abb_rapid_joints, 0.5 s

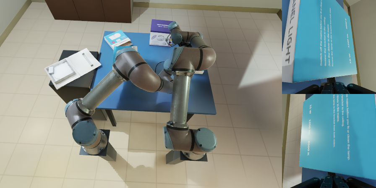R joints 88 -31 54 -101 -129 7, 780 -373 23, -18 -63 -76, 2 77 -64, 0. L joints 35 -32 81 -191 -101 -246, 576 -370 21, 29 -74 -61, -2 -65 76, 0. Camera -189 28 986, 49 1 -87, 5 -100 2
T_ROB_R: MoveAbsJ [87.5,-30.9,54.0,-101.3,-129.2,7.4], vmax, fine, tool0;
T_ROB_R: g_MoveTo 0.0;
T_ROB_L: MoveAbsJ [35.2,-31.8,81.2,-191.1,-100.6,-246.2], vmax, fine, tool0;
T_ROB_L: g_MoveTo 0.5;

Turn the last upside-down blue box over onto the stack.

T_ROB_R: MoveAbsJ [87.8,-32.3,54.1,-99.9,-129.2,7.7], vmax, fine, tool0;
T_ROB_R: g_MoveTo 0.4;
T_ROB_L: MoveAbsJ [35.6,-33.5,81.8,-189.9,-100.9,-245.9], vmax, fine, tool0;
T_ROB_L: g_MoveTo 0.0;
